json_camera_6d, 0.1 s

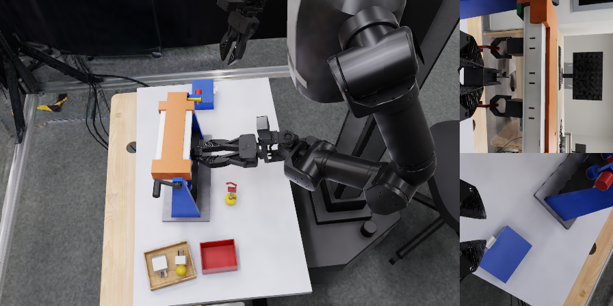R -10 -305 1375, -37 74 56, -66 -64 41, 25. L -84 5 1195, -99 8 12, 0 -84 54, 22. Camera 1192, 0 -53 -85
{"right": {"position": [-0.010, -0.305, 1.375], "rotation": [-0.656, 0.212, -0.724, -0.655, -0.636, 0.407], "gripper": 0.025}, "left": {"position": [-0.084, 0.005, 1.195], "rotation": [-0.146, -0.530, -0.835, 0.001, -0.845, 0.535], "gripper": 0.022}}

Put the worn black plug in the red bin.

{"right": {"position": [-0.010, -0.305, 1.375], "rotation": [-0.656, 0.213, -0.724, -0.655, -0.636, 0.407], "gripper": 0.026}, "left": {"position": [-0.070, 0.005, 1.196], "rotation": [-0.145, -0.528, -0.837, 0.002, -0.846, 0.534], "gripper": 0.010}}
